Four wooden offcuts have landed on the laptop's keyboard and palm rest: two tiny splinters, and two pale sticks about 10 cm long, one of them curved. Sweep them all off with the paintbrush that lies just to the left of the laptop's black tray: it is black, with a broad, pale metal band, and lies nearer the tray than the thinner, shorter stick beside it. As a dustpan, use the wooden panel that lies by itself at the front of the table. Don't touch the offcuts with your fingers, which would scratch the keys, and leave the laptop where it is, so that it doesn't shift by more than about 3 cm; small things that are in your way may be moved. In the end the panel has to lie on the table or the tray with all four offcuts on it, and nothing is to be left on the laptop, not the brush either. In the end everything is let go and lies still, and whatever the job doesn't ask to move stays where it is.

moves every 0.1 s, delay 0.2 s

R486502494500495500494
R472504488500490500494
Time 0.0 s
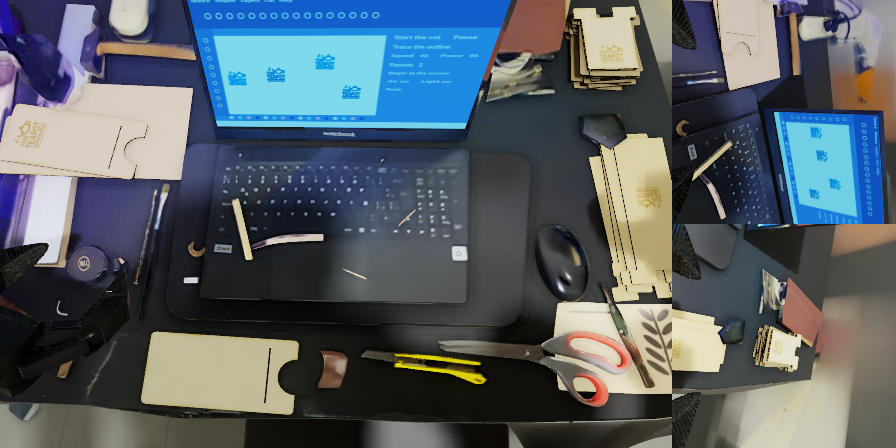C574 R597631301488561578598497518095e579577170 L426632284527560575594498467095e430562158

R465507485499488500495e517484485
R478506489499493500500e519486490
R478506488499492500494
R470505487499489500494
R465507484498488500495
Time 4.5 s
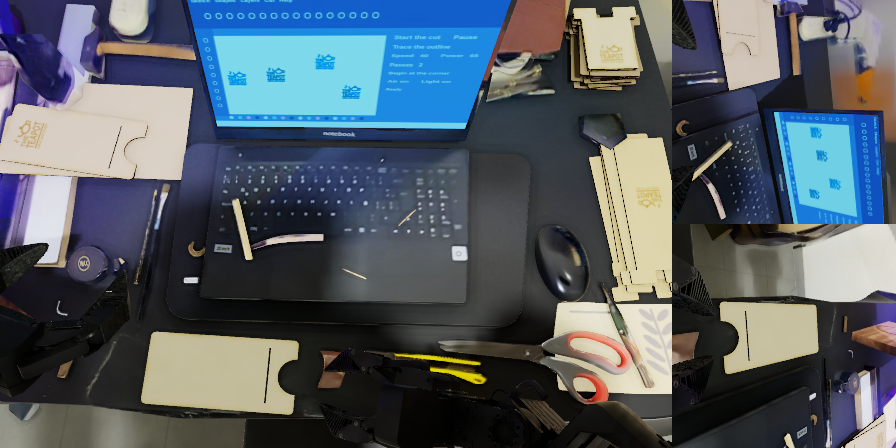C574 R485664244424564512516500599038e584580179 L426632284527560575594498467095e430562158

R487505493500497500500
R489503494499498501500
R491502495500498501500
R492502496
R493502497500498500500
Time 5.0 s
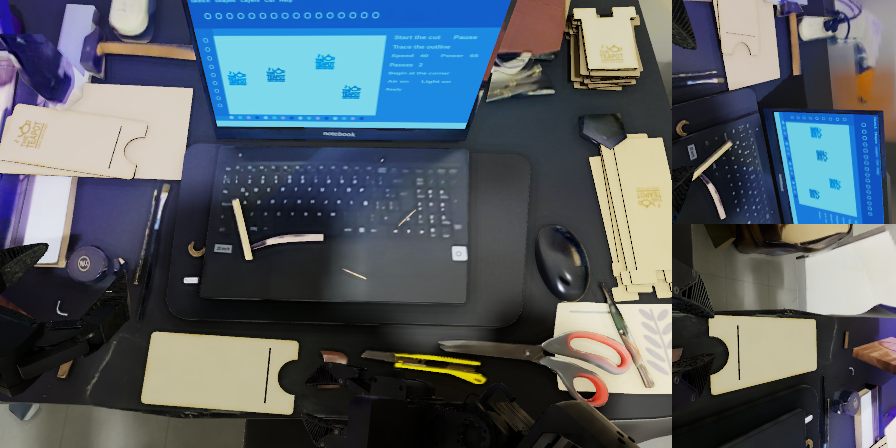C574 R479667240424565508511500599034e581582180 L426632284527560575594498467095e430562158

R493502497
R493502497
R495502497500499500500
R497500499e502501505
R498499500e503501505
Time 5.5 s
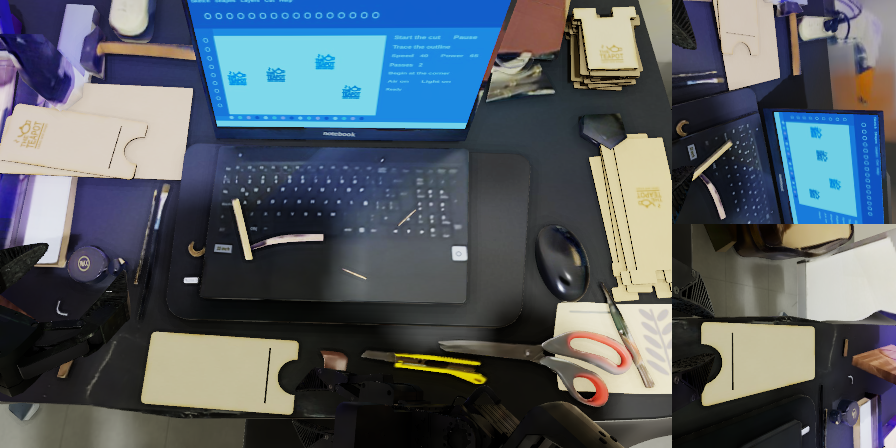C574 R476669238424565506508500600034e579583181 L426632284527560575594498467095e430562158

hold
hold
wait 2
R497507500
R493513500
R491513500
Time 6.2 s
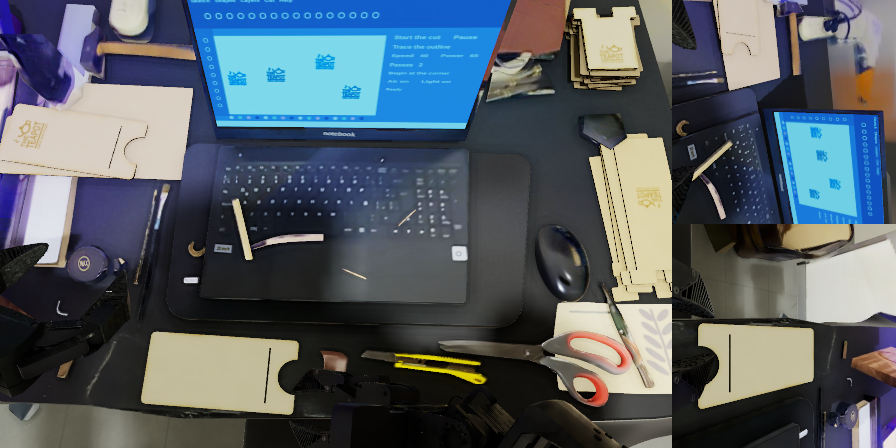C574 R475669238424565506508500600034e579584183 L426632284527560575594498467095e430562158

R492509501
R494505501
R496505500
R496505500e501503509
R497507500e502503511
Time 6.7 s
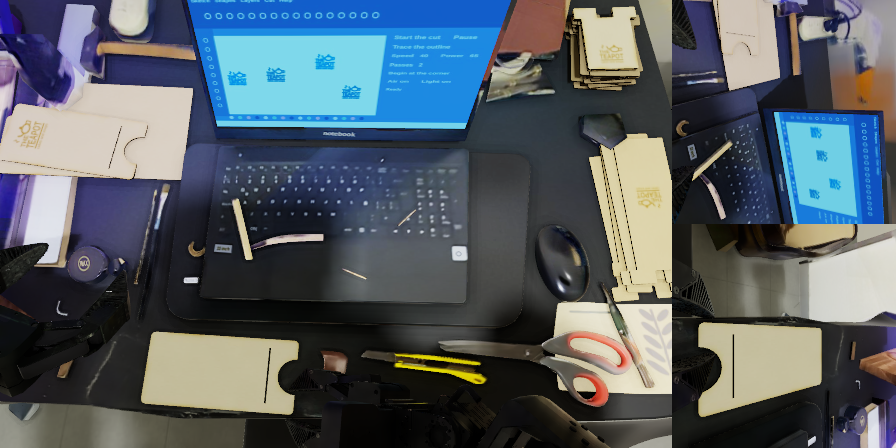C574 R473674238424565506508500600034e577585185 L426632284527560575594498467095e430562158

R500507500
R501506500
R500505500
R499503500500499500495
R498500500500500500495
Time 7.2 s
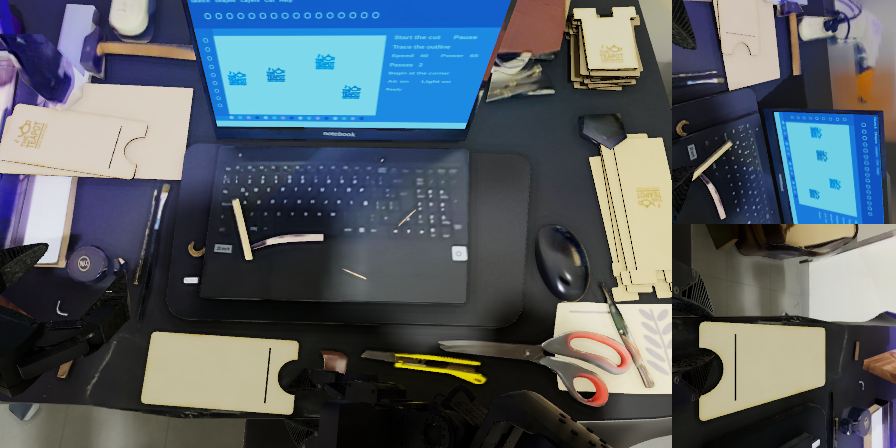C574 R473677238424565506508500600034e577586188 L426632284527560575594498467095e430562158

R498500500500500500493
R499500499500500500493
R499500499500500500493
R499501500500500500493
R500501500499500500493
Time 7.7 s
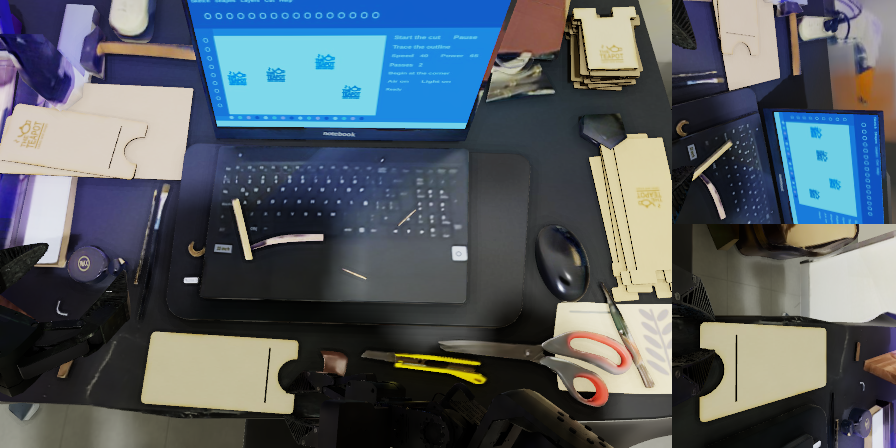C574 R472677238424565506507500600026e577586189 L426632284527560575594498467095e430562158

R500501500499500500495
R500501500500500500495
R500501500500500500506
hold
hold
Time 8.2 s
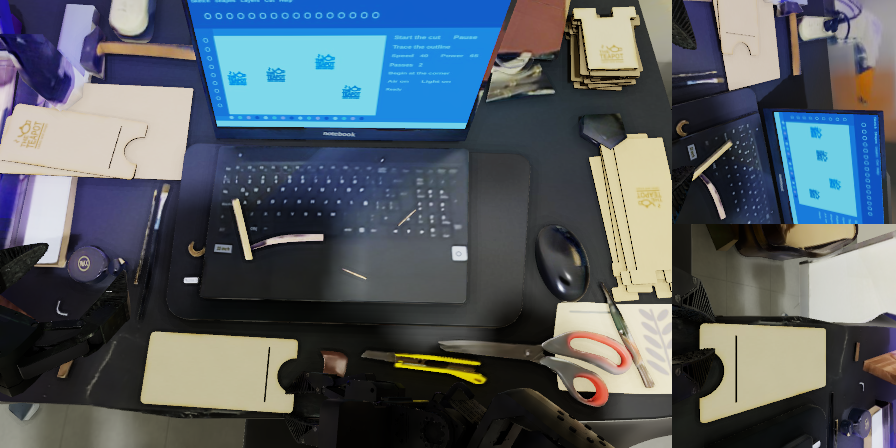C574 R472677238424564505507500600025e577586189 L426632284527560575594498467095e430562158

hold
R500496500 L497515499503497499484
R500491500 L495529498507494499484
R500491500 L497528495504495499486e496500501
R504491501 L498528495504495498477e488501504
R509490502 L497532495506495499482
R507492502 L498530494503495498487
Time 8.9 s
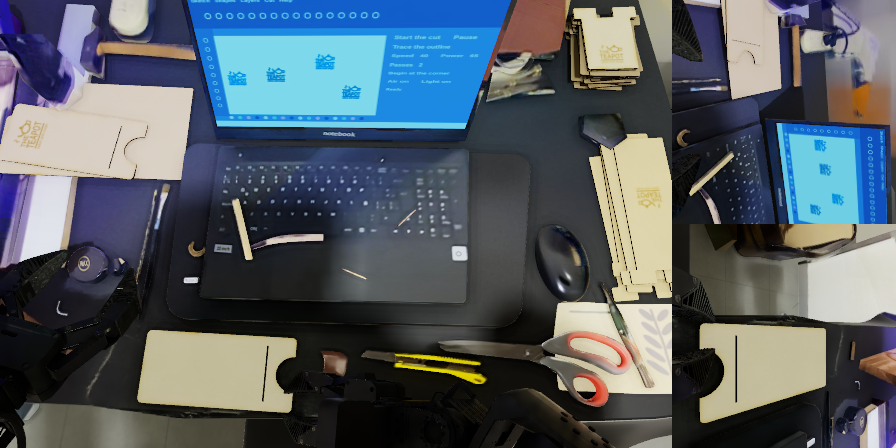C574 R472675239424565505507500600025e578586188 L424640284522553582596500474079e431564159

R508491502 L498525498504495498478e493509510
R509489503 L496525499506495499482e488510513
R509490504 L499529495504497499487
R506495501 L500517498502498499495
R502498499 L500512500502498499482e489504509
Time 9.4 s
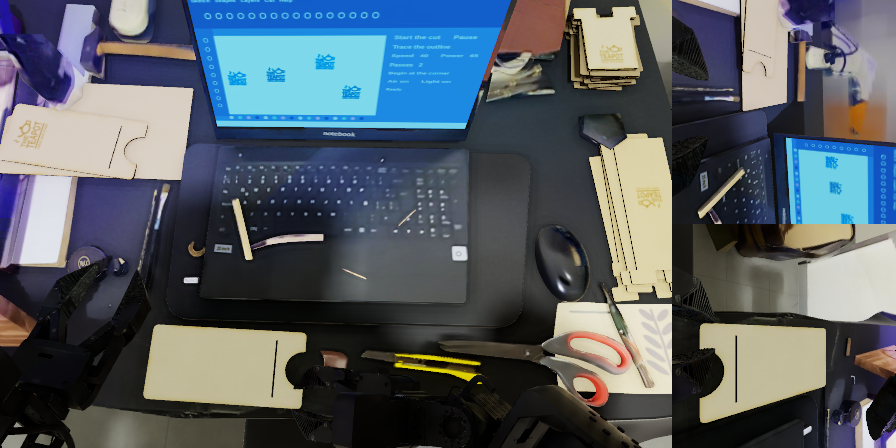C574 R476670240424565505507500600025e581584187 L422654282516544588598500482050e429568163

L499512500503497500483e485504510
L501515497501499500487
L502512499501499499494
L499508500502498499500
L500507500e486503510
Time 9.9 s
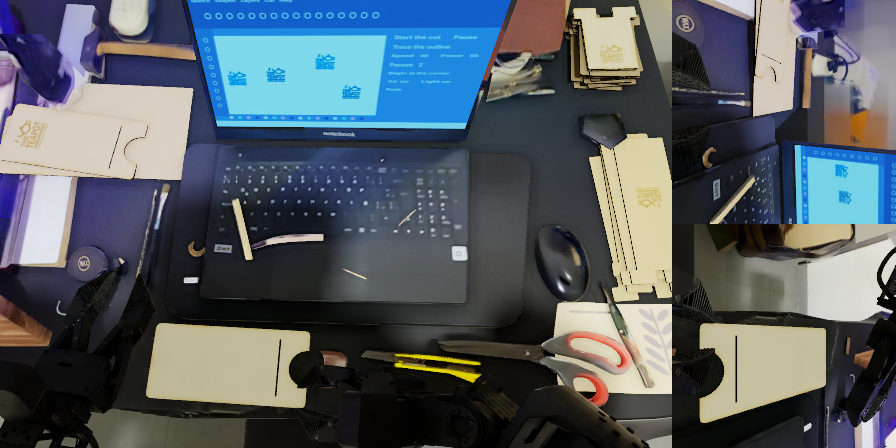C574 R477669241424565505507500600025e582584186 L421661282512541591599500487032e426571168

L500508500501499499500e482501510
L503508499501500500500
L502508499
L501504500e496503506
Le494501505
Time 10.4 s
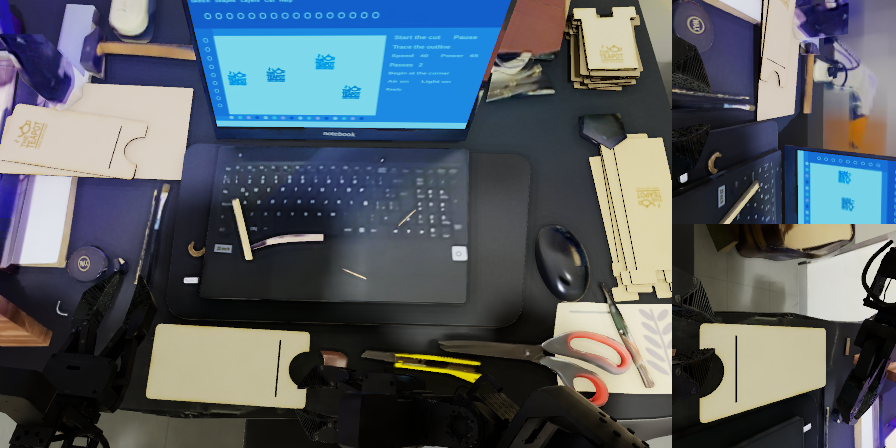C574 R477669240424565505507500600025e582584186 L420664281510538592599500489031e423573172

hold
hold
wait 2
R509500504500500500504 L500508503501500500494
R518501507 L500515505501500500494
R524503510 L501520506500500500487
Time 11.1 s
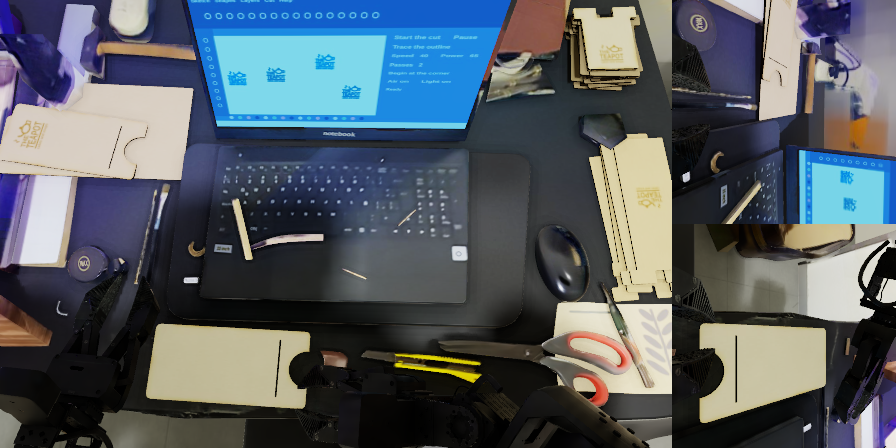C574 R478669241424564505507500600025e583584186 L420665282510538592599500489030e422574174

R523503509 L501519507500500500490e499513522
R523503510501499500500 L502517506500500500493e497511521
R523503509 L502514504
R523503509 L502509502
R519503507 L501505501
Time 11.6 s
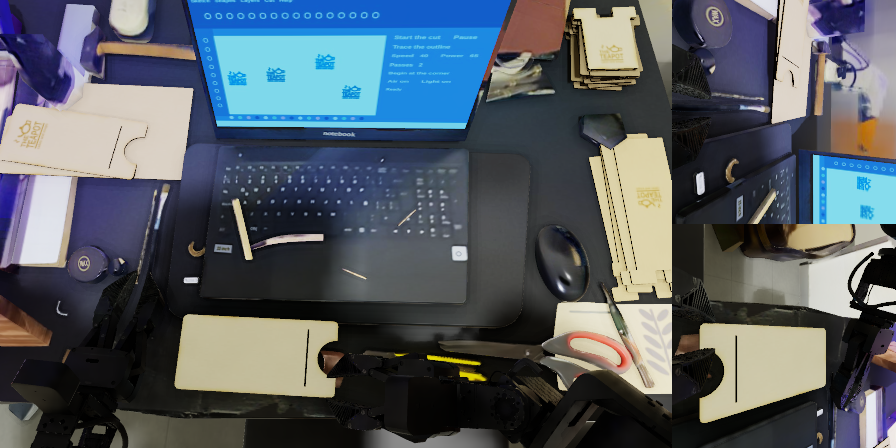C574 R488669244423564505506500600025e588582188 L420674284510537592599500490018e423580183

R515503506500499499500 L502503500
R509502504 L501502500
R507501504 L502502500e493500505
R507501503 L502502500e492500506
R508502504 L503503500
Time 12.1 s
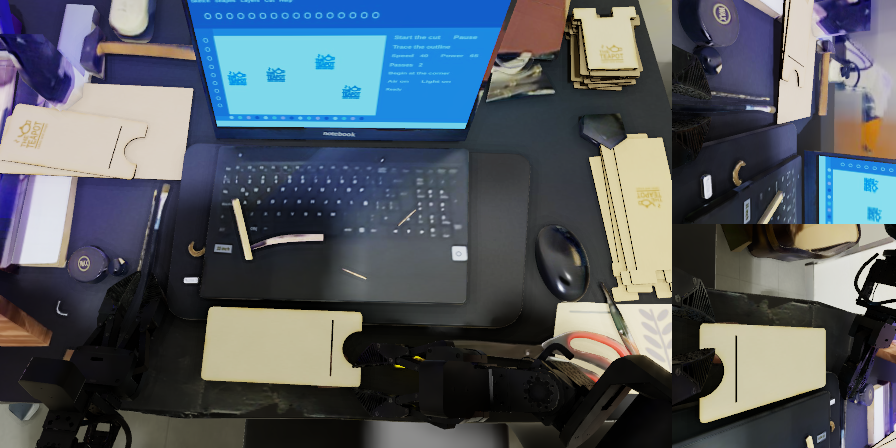C574 R495670247424564504505500600025e592581189 L420676284509537592600500490018e424582186

R508501504 L502502500
R507501503 L501502499
R507501503 L501503499
R506501502 L501503499
R504501502 L501503499499500500494
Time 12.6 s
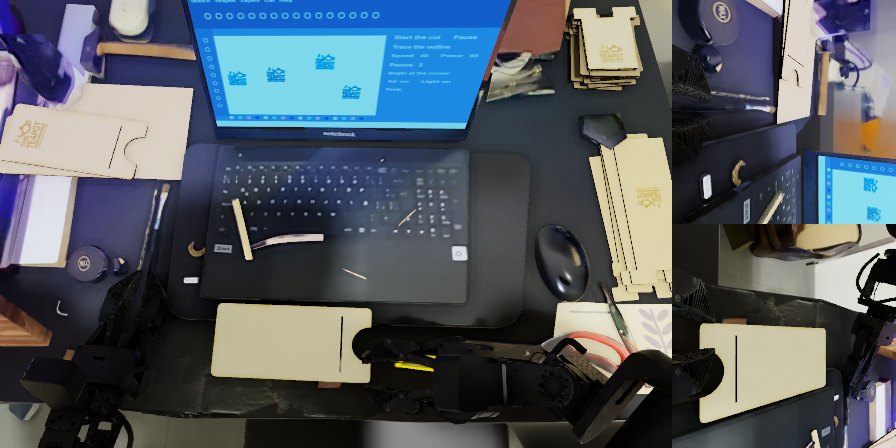C574 R498670248424564504505500600025e594580190 L420676285509537593599500490018e422582187

R501501501 L501503498499500499494
L502503498499500499491
L502503498499500500492
L502503498499501500493
L503503498499501500495
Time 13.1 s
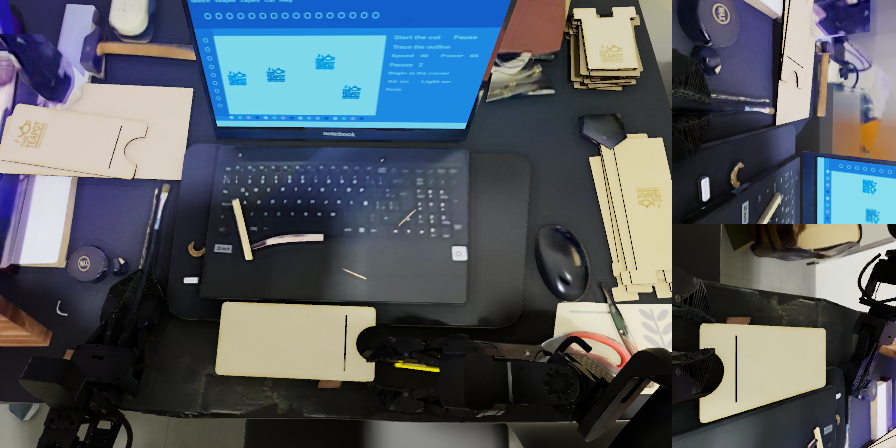C574 R500670249424564504505500600025e595580190 L420676285509537593600500490009e422582188

L502503497499500500495
L502503497499500500495
L502503498499500500504
L502503498
L502503498
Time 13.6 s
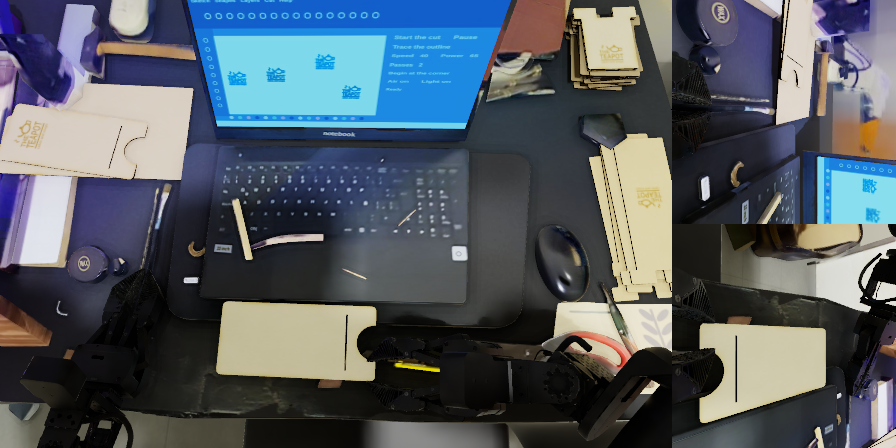C574 R500671249424565504505500600025e595580190 L420676285509536593599500490007e422582188

L502503497
L502503497
L501503498
L501503498
L501503498
L501503498
L501503497
L501503498
L501503498
L501503498
L501502498
L501502498
L501503497
L500503497
L500503497
L502488496499500500490
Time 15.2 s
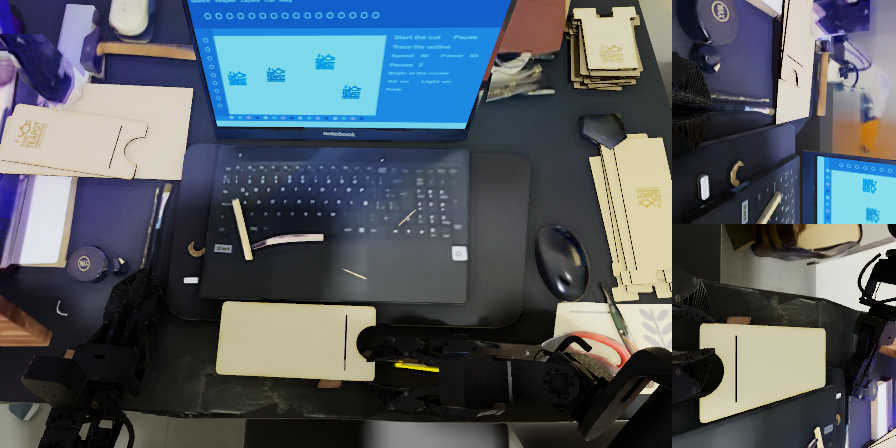C574 R500671249424564504505500600025e594580190 L420676285509536593600500490007e422582187

L504473495
L510464494497501500495
L514464494493501500495
L517464495488501501495
L518465497484500501495
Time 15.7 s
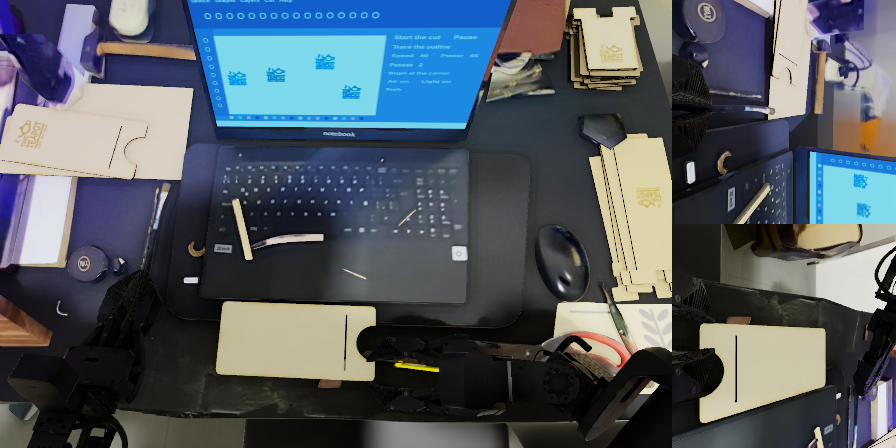C574 R500671249424564504505500600025e594580190 L423668283509542590600500491007e415573178

L521463500484500500495
L523464502484500500495
L523466505484501500495
L523467508485501500495
L522467511485500501495e493513521
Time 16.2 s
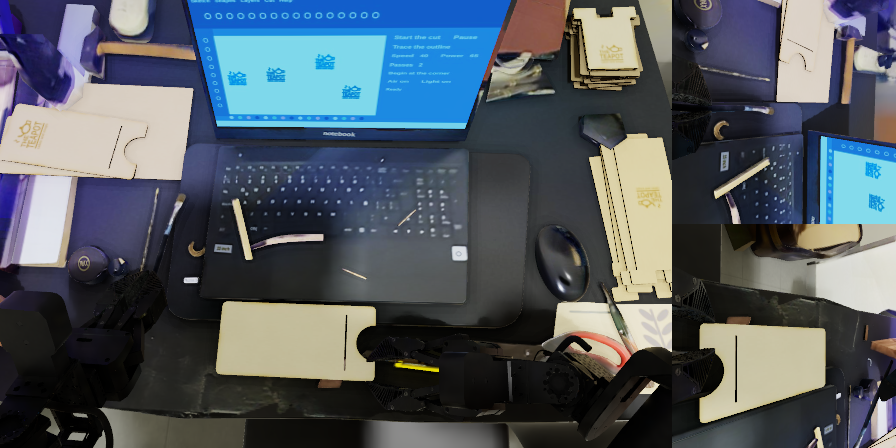C574 R500671249424564504505500600025e594580190 L432655280506570572600499493006e400557173

L522468515485500501495e502529529
L521467522487500501495
L519468524488500501496
L519470526487499501496
L518474527486499501496
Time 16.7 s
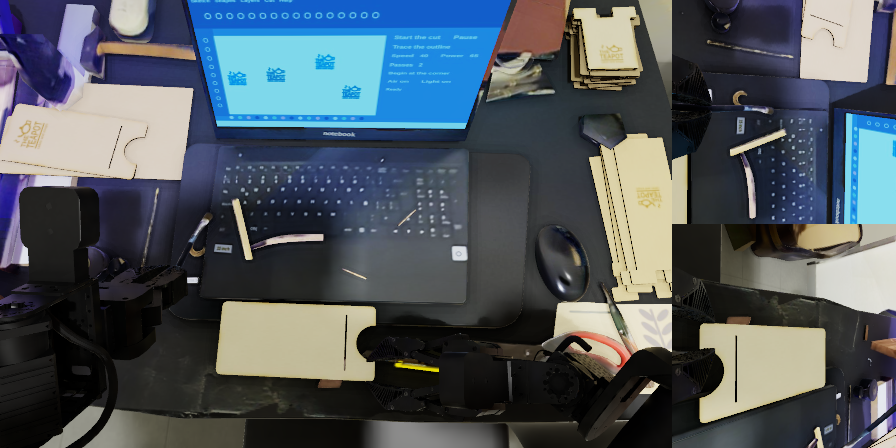C574 R500671249424564504505500600025e594580190 L443643279504590543600499494006e398565188

L521478525485499500496
L520480523484499501496e461466595
L518484521483500503496e460446598
L512486518483501505496
L514487522484500504496
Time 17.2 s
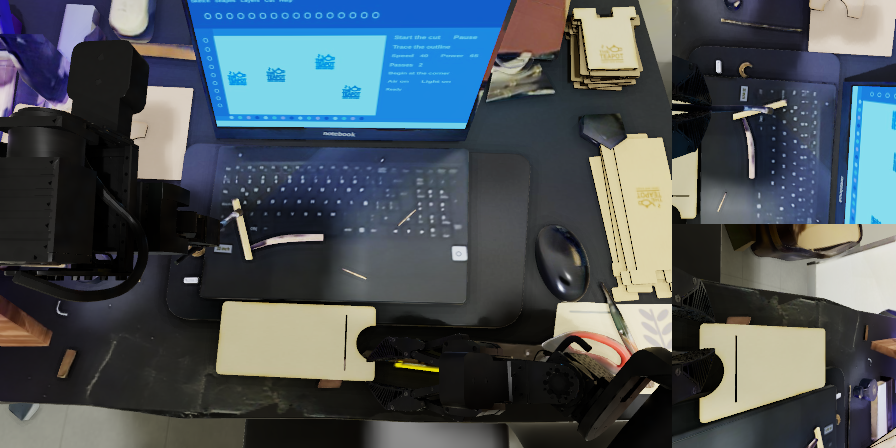C574 R500671249424564504505500600025e594580190 L455633287504599513600496497005e395570225

L514489525485499503496
L516495518491496503500
L518500509497494502500e512492523
L517503498497496500500
L514504498499496500500
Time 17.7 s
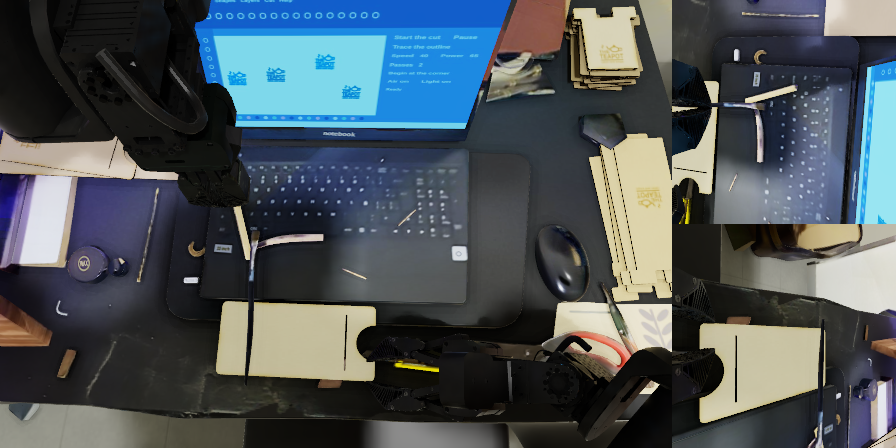C574 R500671249424564504505500600025e594580190 L463629293500599487600500501000e396554257

L512505498500496500500
L510505496500497500500e500491508
L508504497500497500500e499487510
L503501500
L505501499500498500500
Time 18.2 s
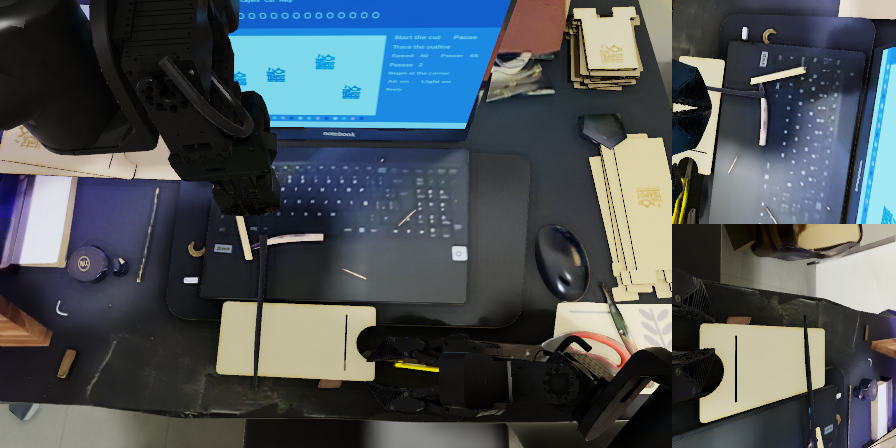C574 R500671249424564504505500600025e594580190 L470632292502599485600499508000e398553261

L507502498500497500500
L507503498e501490508
L505502498500498500500e499486509
L499498501
L499498501
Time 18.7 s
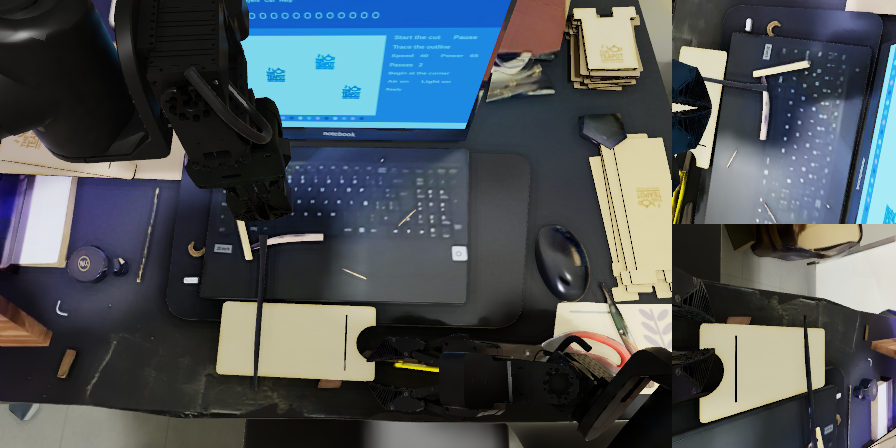C574 R500671249424564504505500600025e594580190 L473634291502599485599500511000e399551263

hold
hold
hold
hold
L498505493508501500514
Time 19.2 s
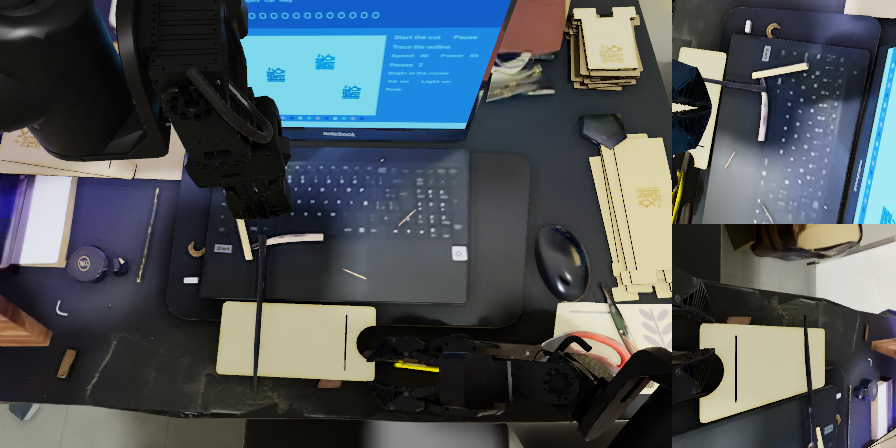C574 R500671249424564504505500600025e594580190 L473633291501599486599500511000e398549264

L496510487516502501507
L496513476516503501507
L497512475517503501500
L496513475517503501506
L497514473516503501505
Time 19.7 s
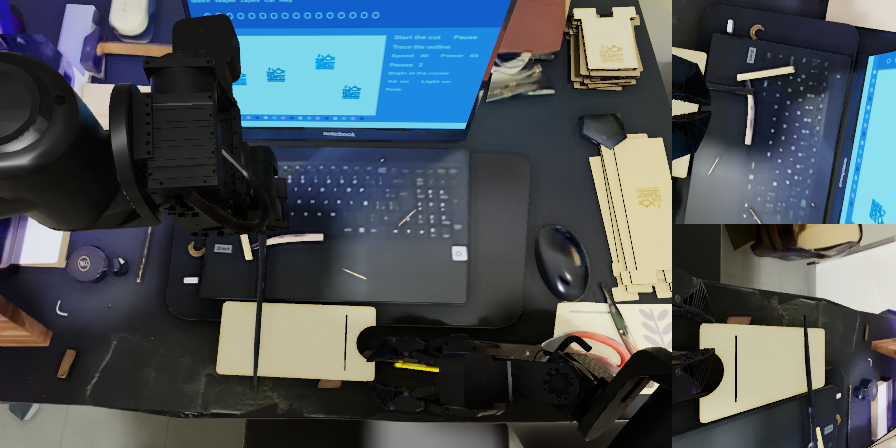C574 R500671249424564504505500600025e594580190 L471637289500600510600499510007e393550257

L495514474515502501508
L496515472515502501506
L495515473516502501508
L495516472515502501506
L494517473515502502508
